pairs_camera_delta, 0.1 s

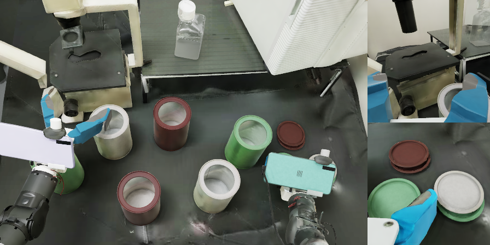R 301 123 977, 15 -39 91, 97 24 -5, 93. L -255 -31 817, 16 -77 62, 97 24 5, 94. Camera 923, 7 -48 -88

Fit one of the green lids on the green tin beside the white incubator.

R: position x=-1 y=+1 z=+2 rotation rx=+0.1 ry=-0.1 rz=-0.4 grip=+1 | L: position x=+0 y=+0 z=+0
